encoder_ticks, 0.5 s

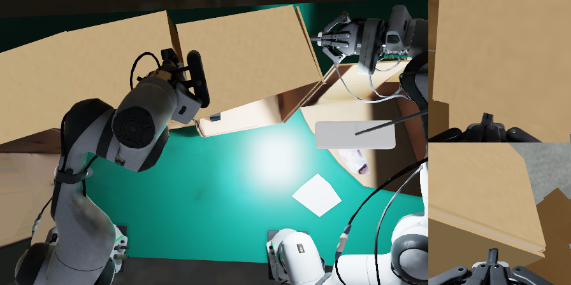R joints 105 -56 -86 -84 3 112 -117, 682 -401 528, 26 88 -41, 76 8 65, 0. L joints 87 -33 -106 -67 -14 112 51, 598 -44 565, 61 -2 -79, -79 -14 -60, 1. Camera 320 -211 1257, 10 10 -99, 1 -99 -10
3240,1410,1067,1097,2088,3325,722,0,3039,1674,842,1284,1885,3328,2633,1

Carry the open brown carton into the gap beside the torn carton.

3383,1436,1007,1239,2060,3289,776,0,3188,1594,755,1397,1805,3368,2669,0
